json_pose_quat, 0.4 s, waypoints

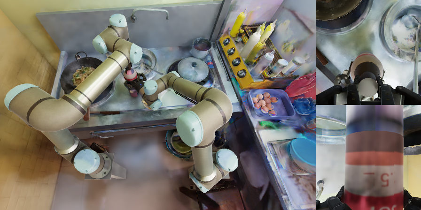R 563 183 147, 80 59 -9, -59 81 0, 85. L 555 176 242, 0 0 -100, 78 -62 0, 33. Camera -129 -2 1016, 46 -1 -89, -1 -100 0
{"right": {"position": [0.563, 0.183, 0.147], "rotation": [0.642, -0.231, 0.700, 0.209], "gripper": 0.085}, "left": {"position": [0.555, 0.176, 0.242], "rotation": [0.002, 0.901, 0.434, -0.001], "gripper": 0.033}}

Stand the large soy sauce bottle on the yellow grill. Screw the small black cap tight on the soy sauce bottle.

{"right": {"gripper": 0.045}, "left": {"position": [0.555, 0.177, 0.243], "rotation": [0.002, 0.913, 0.407, 0.000], "gripper": 0.007}}
